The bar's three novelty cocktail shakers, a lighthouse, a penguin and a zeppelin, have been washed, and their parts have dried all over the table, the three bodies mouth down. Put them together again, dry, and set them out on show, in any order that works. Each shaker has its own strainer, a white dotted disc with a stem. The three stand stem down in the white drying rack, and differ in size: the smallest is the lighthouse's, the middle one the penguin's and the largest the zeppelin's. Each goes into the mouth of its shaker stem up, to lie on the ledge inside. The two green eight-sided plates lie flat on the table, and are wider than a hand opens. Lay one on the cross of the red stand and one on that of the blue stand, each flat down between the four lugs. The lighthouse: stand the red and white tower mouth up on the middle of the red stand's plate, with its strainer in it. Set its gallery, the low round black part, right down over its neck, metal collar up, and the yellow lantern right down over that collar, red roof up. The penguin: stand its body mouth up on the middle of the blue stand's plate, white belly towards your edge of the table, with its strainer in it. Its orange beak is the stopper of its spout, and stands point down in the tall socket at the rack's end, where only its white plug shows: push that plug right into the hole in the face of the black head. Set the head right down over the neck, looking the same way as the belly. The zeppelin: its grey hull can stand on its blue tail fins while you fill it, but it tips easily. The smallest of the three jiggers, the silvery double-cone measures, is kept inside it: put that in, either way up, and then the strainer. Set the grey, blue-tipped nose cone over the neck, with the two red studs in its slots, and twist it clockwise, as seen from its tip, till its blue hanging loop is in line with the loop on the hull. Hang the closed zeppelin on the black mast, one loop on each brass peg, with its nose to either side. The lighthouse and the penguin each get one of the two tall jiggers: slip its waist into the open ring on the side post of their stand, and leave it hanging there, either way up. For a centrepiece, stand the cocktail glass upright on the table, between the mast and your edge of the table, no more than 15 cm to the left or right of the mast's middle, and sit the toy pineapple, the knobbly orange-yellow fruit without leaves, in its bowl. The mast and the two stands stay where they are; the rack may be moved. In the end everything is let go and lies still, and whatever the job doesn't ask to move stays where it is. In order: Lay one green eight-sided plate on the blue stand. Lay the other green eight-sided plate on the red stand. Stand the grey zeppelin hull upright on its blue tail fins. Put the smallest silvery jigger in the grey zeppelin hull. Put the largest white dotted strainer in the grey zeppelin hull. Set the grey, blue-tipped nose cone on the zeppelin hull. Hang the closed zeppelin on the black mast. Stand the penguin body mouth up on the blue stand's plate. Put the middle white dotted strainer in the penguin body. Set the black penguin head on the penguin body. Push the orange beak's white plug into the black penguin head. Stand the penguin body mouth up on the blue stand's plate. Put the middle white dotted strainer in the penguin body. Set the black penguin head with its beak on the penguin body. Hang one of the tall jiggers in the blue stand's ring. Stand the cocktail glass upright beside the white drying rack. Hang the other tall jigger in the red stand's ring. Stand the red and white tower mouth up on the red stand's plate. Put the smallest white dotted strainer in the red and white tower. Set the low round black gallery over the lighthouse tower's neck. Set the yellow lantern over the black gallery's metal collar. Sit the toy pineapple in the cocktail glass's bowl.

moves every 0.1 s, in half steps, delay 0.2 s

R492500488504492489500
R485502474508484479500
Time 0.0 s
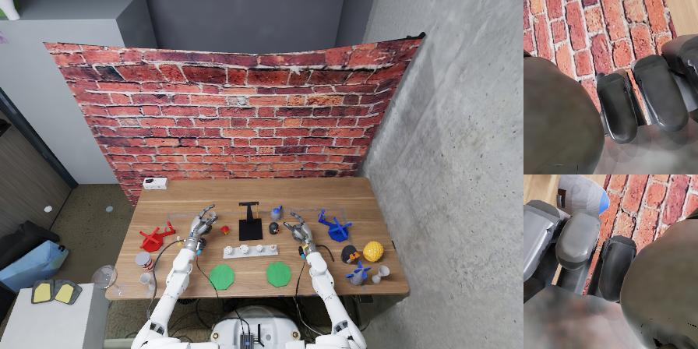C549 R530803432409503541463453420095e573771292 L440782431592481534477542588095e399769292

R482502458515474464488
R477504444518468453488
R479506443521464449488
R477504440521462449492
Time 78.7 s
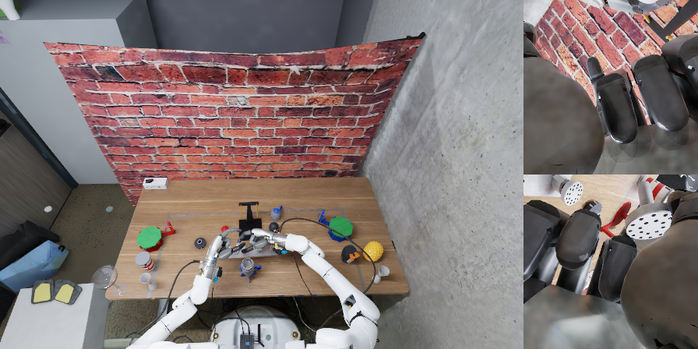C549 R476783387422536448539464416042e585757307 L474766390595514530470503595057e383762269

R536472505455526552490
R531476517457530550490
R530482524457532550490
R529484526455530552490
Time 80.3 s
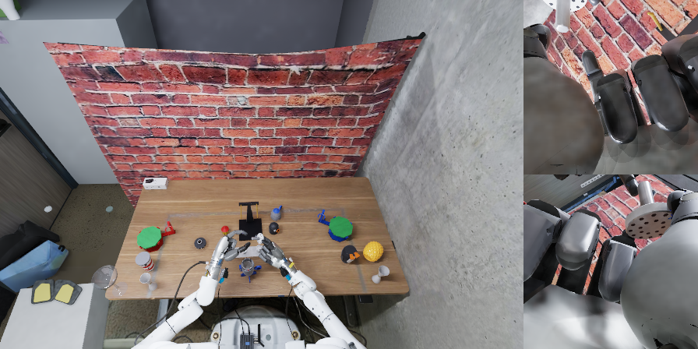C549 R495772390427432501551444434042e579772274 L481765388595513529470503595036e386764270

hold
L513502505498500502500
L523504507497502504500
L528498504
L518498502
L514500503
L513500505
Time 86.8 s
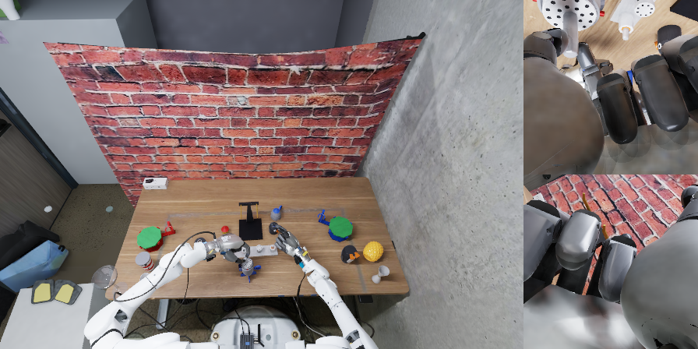C549 R514778407421440510538438431061e582769283 L479787375536590477546503589011e371740296

L504502491507502506493
L504504493505502503493
L503506495505500503493
L503504495
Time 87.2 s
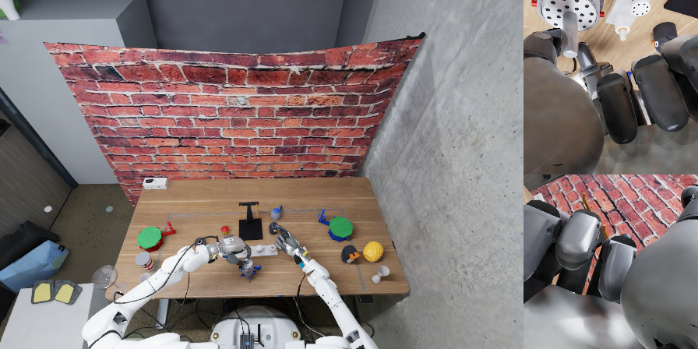C549 R514778407421440510538438431061e582769283 L480787374532593483547500588011e370739295

L501502494
hold
hold
hold
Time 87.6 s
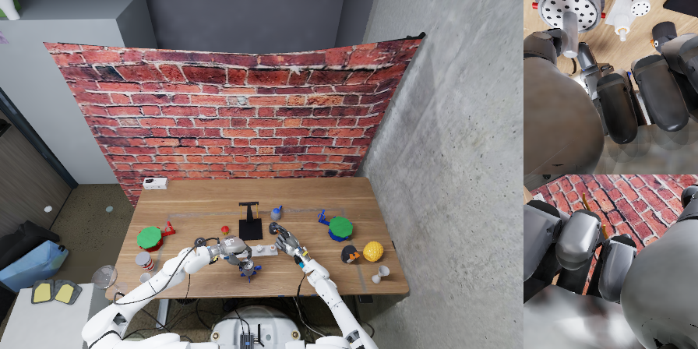C549 R514778407421440510538438431061e582768284 L480788374531594484546499589011e370739295

hold
R496508509502500488500 L500502500
R494516521507498475500 L498506500500502498493
R498524540515498458500 L498504500500502498530
R501530557519500447500 L498504502500500500530
R505530566520500443506 L500502502500500500519
R505528566519500445506 L500502500
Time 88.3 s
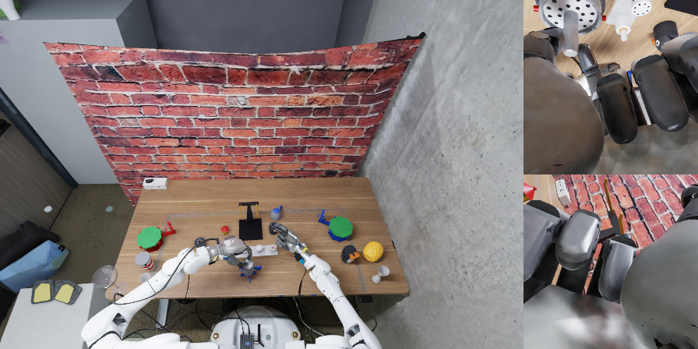C549 R512784414407464504521436426061e583766291 L480788373532593484547499588032e370739295

R509528567521498445505 L491478504
R507528567522496443500 L484454509
R510528569522498443500 L479440514
R511526568521496445500 L481438514
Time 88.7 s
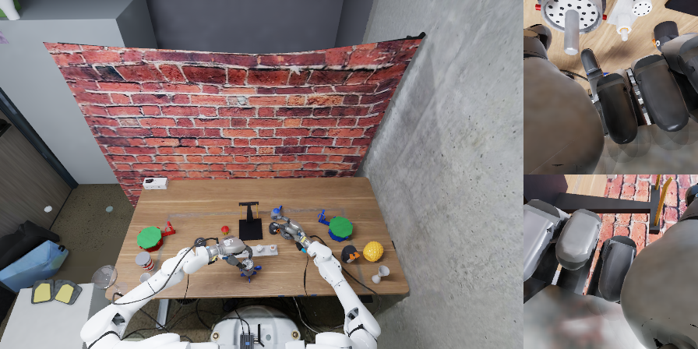C549 R513792424400500501500442419067e584761301 L479786373532593483547499588034e370738295

R511528566521496445505 L488462508
R511526568521494445505 L495484505
R510524563519492445500 Le505514497
R512524564520492443500 Le505516497
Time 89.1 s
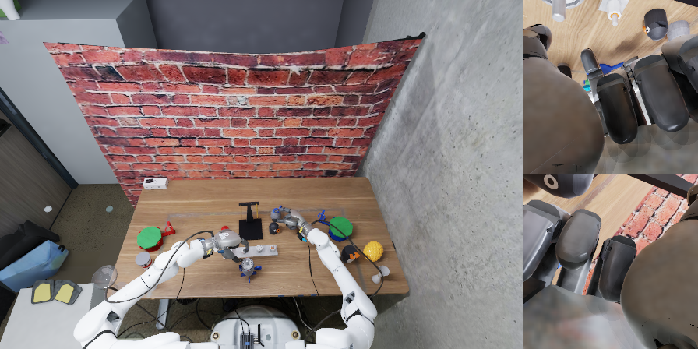C549 R516801439411545501479461410072e581754315 L476777375532593484547499588034e368734295

R513530558519492445500
R512536551517490444500
R512544543514488444500
R510544541514486444500
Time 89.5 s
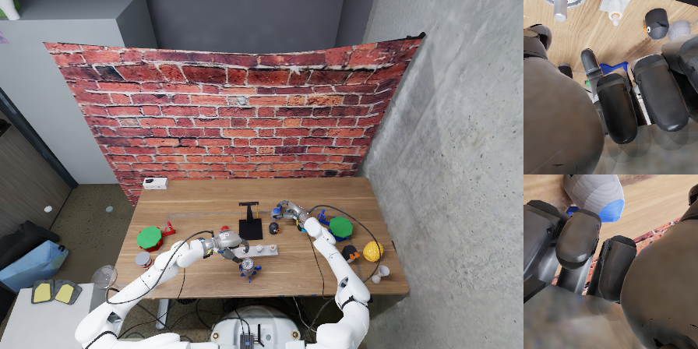C549 R519808450437577505474484405072e576748325 L476777375532593484547499588034e368735294

R509536528509488455500
R505526517506492469500
R502512511503496484500
R500504502 Le504510499
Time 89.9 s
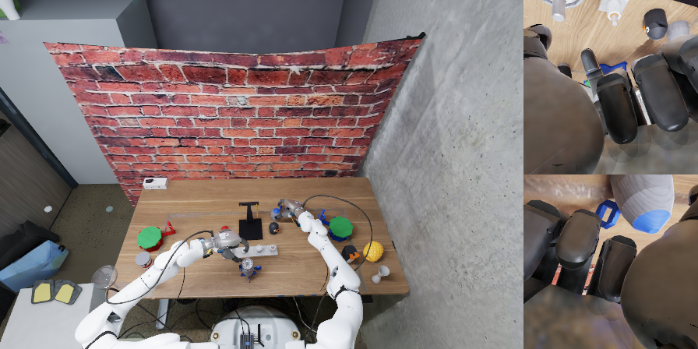C549 R522816456465593507479500402072e569744332 L476777376532593484547499588034e368735294

Le504510499
hold
hold
hold
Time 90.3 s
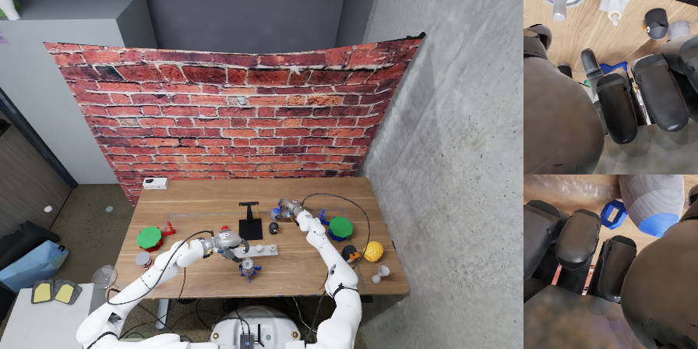C549 R522817456467594507479500402072e567743333 L476777375532593484547499588034e369736294

R492516500
R485532503
R487526502
R494518501
R495516503
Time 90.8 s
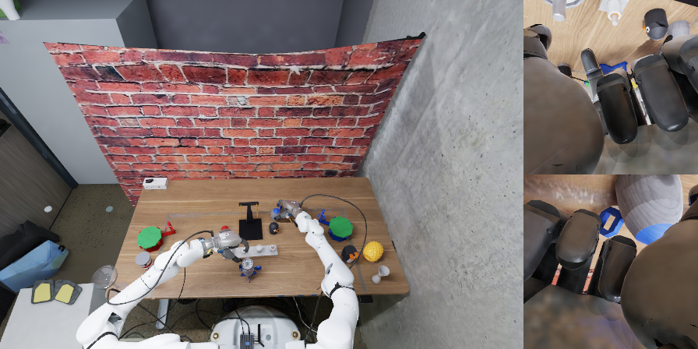C549 R520821456467594507480500402072e564744335 L476777376532593484547499588034e369736294

R493516503
R496512501
R500504502500500500460
R500502502500500500460
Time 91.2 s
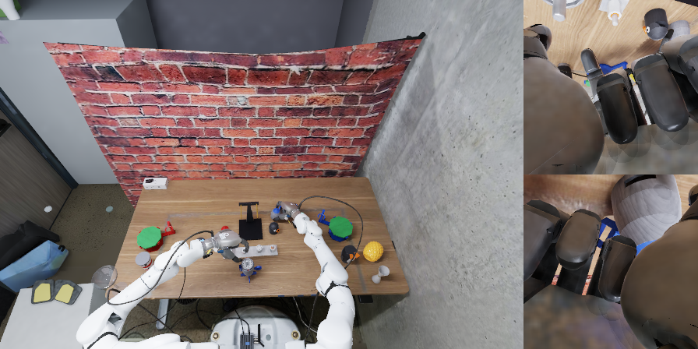C549 R519823457467594507480500402072e560744336 L476777375532593484547499588034e369736294

R498500502500500500460
R498500500500500500460
R500500500500500500460
R500494500
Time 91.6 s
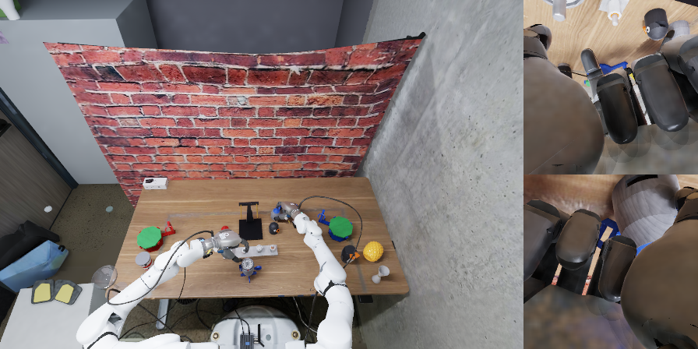C549 R519824457467594507480500402053e559744336 L476777375532593484547499588034e369736294

R500488500
R500476500
R500468500
R500476502
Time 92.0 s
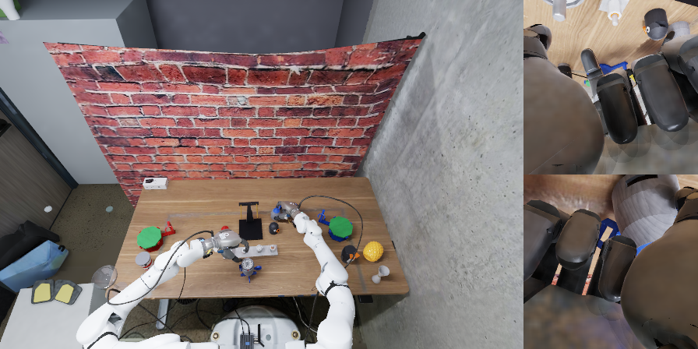C549 R519822457468594507480500402053e561744336 L476777375532593484547499588034e369736294

R496490501
hold
hold
hold
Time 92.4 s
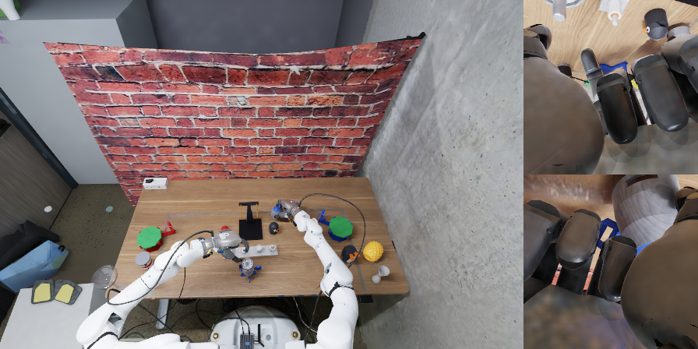C549 R519819457467594507480500402053e565744334 L476777375532593484547499588034e369736294

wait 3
R497488495502500502490
R494478491501500506490
R489460482502502513490
R487446475503502515490
R486440460501500515490
R488442449499498514490
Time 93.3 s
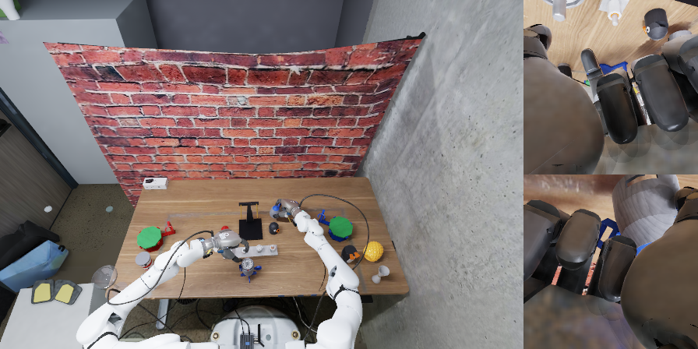C549 R517811454460591508478499402053e572745330 L476777375532593484547499588034e369736294

R488450436498498510490
R492460431496500507490
R485474421497502505490
R484486417499504504490
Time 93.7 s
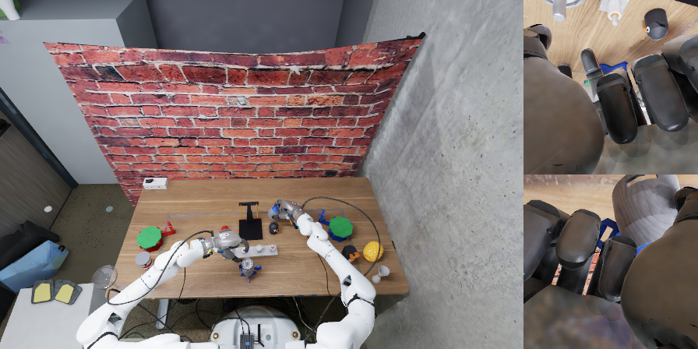C549 R515801443453588507478496402053e584746321 L476777375532593484547499588034e369736294

R483502413503514505490
R485514413505522505490
R511532415504526499490
R539540420504528493490
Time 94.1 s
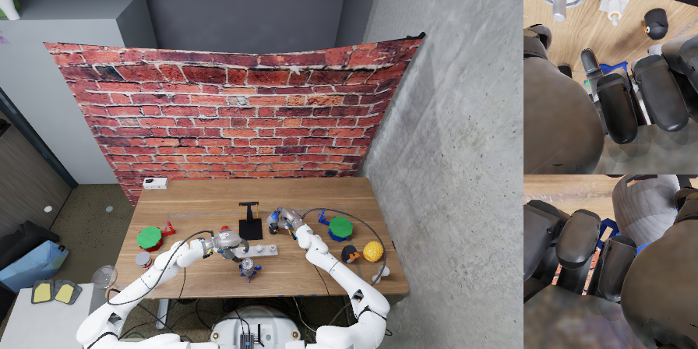C549 R513799428451586515468498405053e592748309 L476777375532593484547499588034e369736294

R561544421501526486490
R564542415497520485490
R565546413493518486490
R564550415490518488490
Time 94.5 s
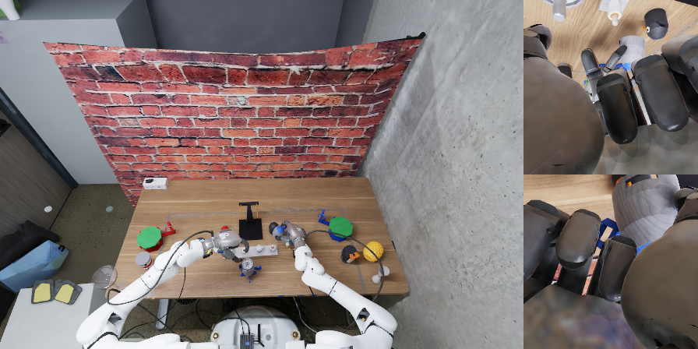C549 R524806413462589524451503413053e596752297 L476777375532593484547499588034e369736294

R562556417489520492490
R563560421489524494490
R552548435491522496490
R539532449494518499490
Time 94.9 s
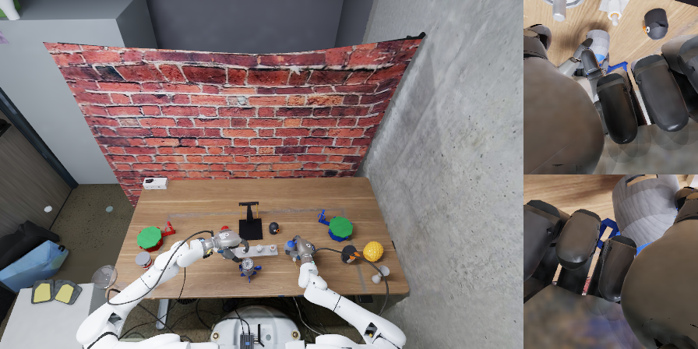C549 R535815399471593524440502420053e599752288 L476777375532593484547499588034e369736294

R521512476498510500490
R506506491
hold
hold
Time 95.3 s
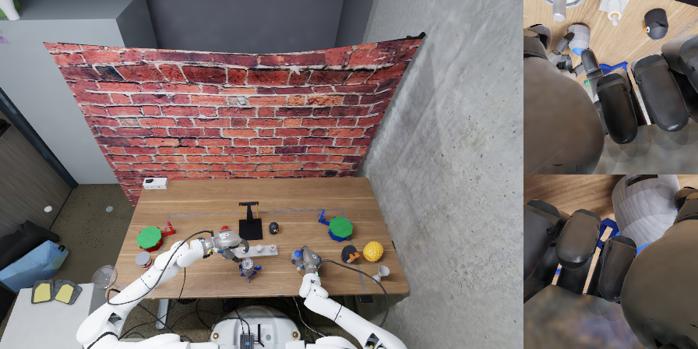C549 R542821391475594523432500427053e598755281 L476777375532593484547499588034e369736294

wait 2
R502502500
R502506502
R502510502
R500512500
R500510500
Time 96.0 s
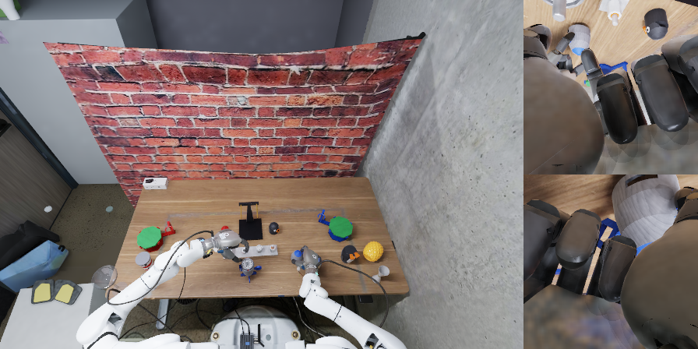C549 R542821391475594523432500427053e598755281 L476777375532593484547499588034e369736294

R500508500
R500508500
R498508500
R498506500502500500527
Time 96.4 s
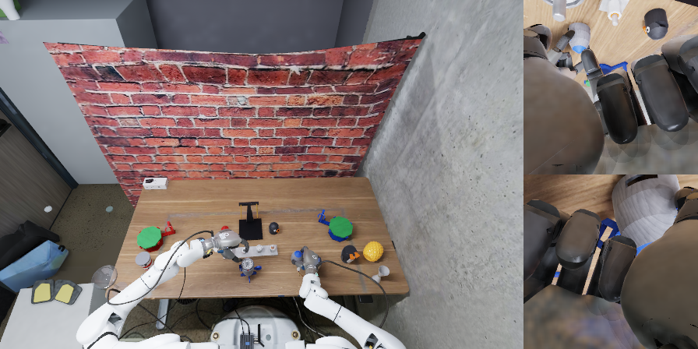C549 R542823391475594523432500427053e598755281 L476777375532593484547499588034e369736294

R498504500502500500527
R500504498500500500521
R500504498
R500504498
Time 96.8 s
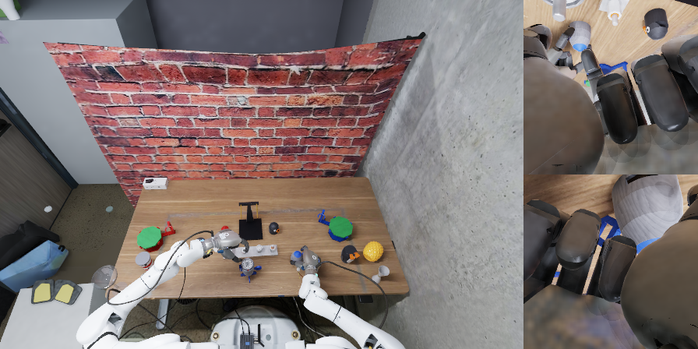C549 R542823391475594524432500427073e597756281 L476777375532593484547499588034e369736294

R500504498
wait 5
R500488500 L503492513501498496500
R500478500 L505484527502494492500
R502456502 L500466549507488487500
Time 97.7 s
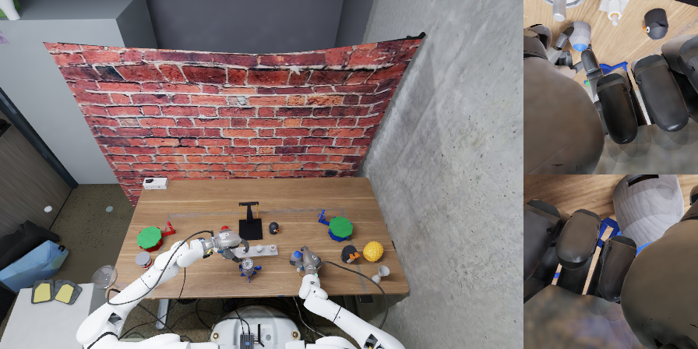C549 R542823391475594524432500427074e598755281 L476777376533593484547498588034e369737294

R502444502 L493456564509484484500
R498440510502498502500 L488452569509484484500
R495442515501496504500 L486454567509484484500
R483462543503486515500 L489460555507486485500
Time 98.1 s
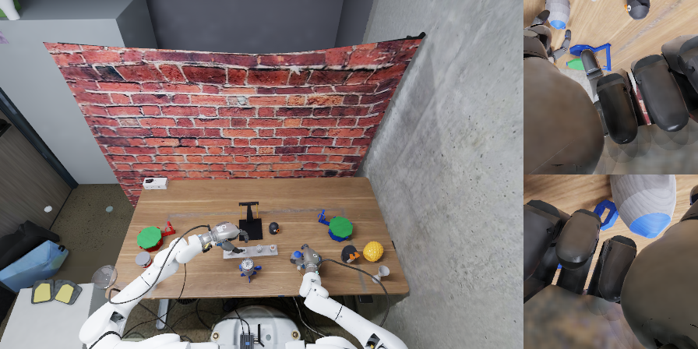C549 R541815391474594523432499426074e600753282 L476769387543590493538489592034e370738295

R469482571505476526500 L492468539504490489500
R481502574505470527500 L496484520503494495500
R488508567507466526500 L498492510
R497512542508462522500
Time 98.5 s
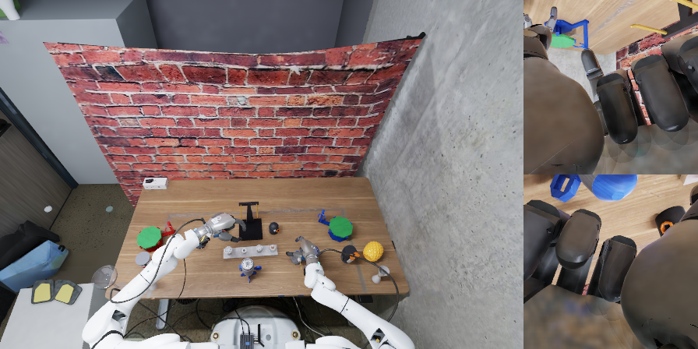C549 R534810401455587519447491416074e602748284 L474763395550586500530483594034e371739296

R503508525508462520500
R514504503509460516500
R517498489511460515500
R529498469512460511500
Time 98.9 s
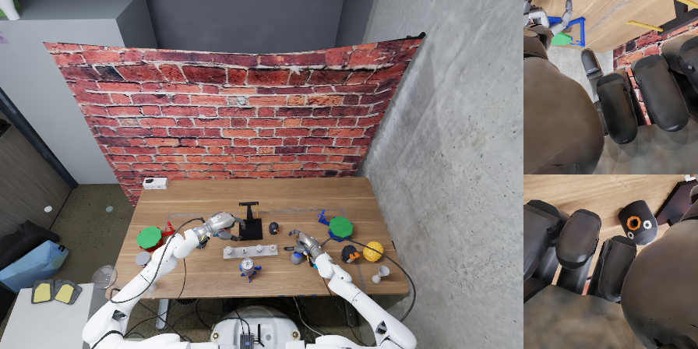C549 R531811405437578507476490403074e603746287 L474763396550586500530483594034e371739296

R537498457514458509500
R560516455512464500500
R578532459511470494500
R570538479506484493500
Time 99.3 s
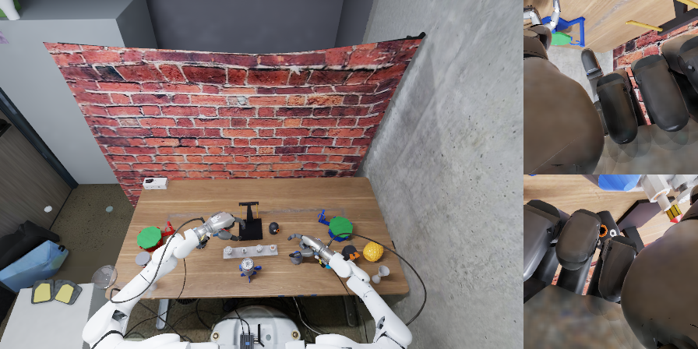C549 R537812395432573493508498400074e600748292 L474763396550586500530483594034e371739296

R556538505502498492500
R529518510
R511502508
R499494504
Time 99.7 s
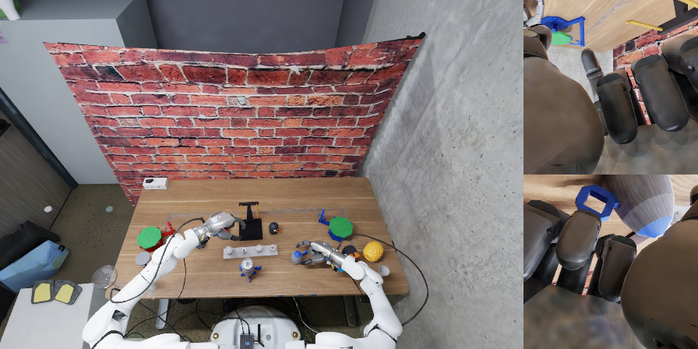C549 R548819392437577490515500401074e597751297 L474763396550586500530483594034e371739296

R499496504
R499496504
R501498504
hold
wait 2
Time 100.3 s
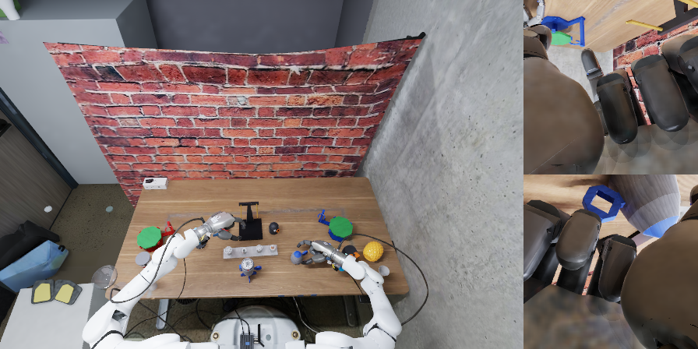C549 R548819393437577491515500401074e596751298 L474763396550586500530483594034e371739296

hold
R490512500
R480526500500502502500
R478528496
R482522496
R490516498
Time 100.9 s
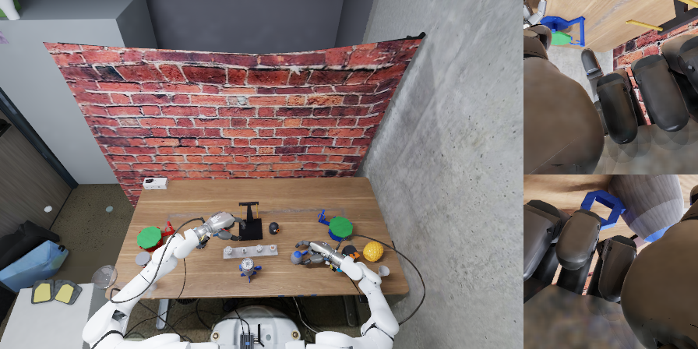C549 R545822393436576491514500401074e595753298 L474763396550586500530483594034e371739296

R493512496
R496506499500500500460
R498502500500500500460
R500502498500500500460
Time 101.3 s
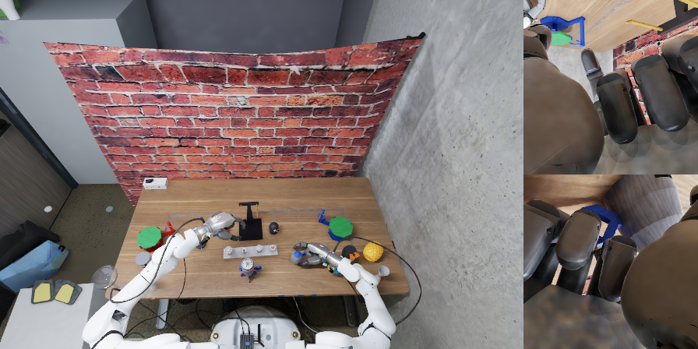C549 R543824393436576491514500401052e593754299 L474763396550586500530483594034e371739296

R500502498500500498460
R500502498500500498460
R501504496498500500460
R502496498
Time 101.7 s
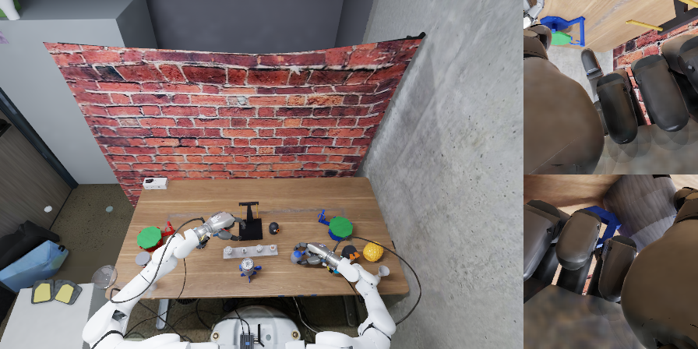C549 R543824393436576492514501401051e594754298 L474763396550586500530483594034e371739296

R502488498
R500478500
R500468502
R500466502
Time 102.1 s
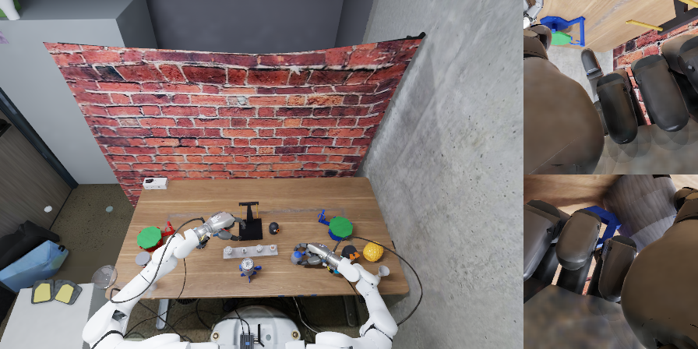C549 R544823392436576491514499401051e595753297 L474763396550586500530483594034e371739296

R500466502
R498478502
R498490502
hold
